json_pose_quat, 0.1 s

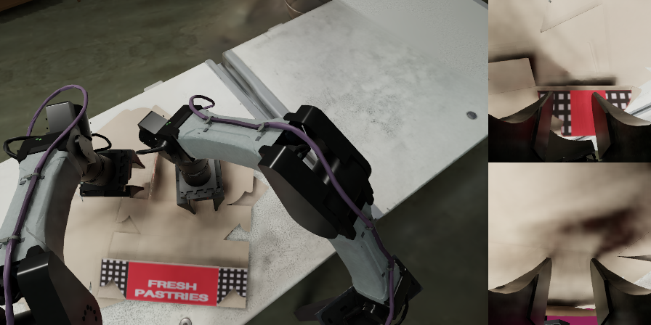R 346 -54 19, -2 -1 -100, -42 -91 2, 44. L 473 43 47, 21 -19 -96, 80 -52 28, 43. Camera 99 -1 685, 39 -25 -89, -54 -84 0
{"right": {"position": [0.346, -0.054, 0.019], "rotation": [0.007, 0.976, -0.215, -0.008], "gripper": 0.044}, "left": {"position": [0.473, 0.043, 0.047], "rotation": [0.135, 0.872, 0.468, 0.049], "gripper": 0.043}}

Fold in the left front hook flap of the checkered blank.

{"right": {"position": [0.346, -0.055, 0.014], "rotation": [0.005, 0.977, -0.211, -0.002], "gripper": 0.043}, "left": {"position": [0.458, 0.077, 0.061], "rotation": [0.101, 0.877, 0.467, 0.052]}}
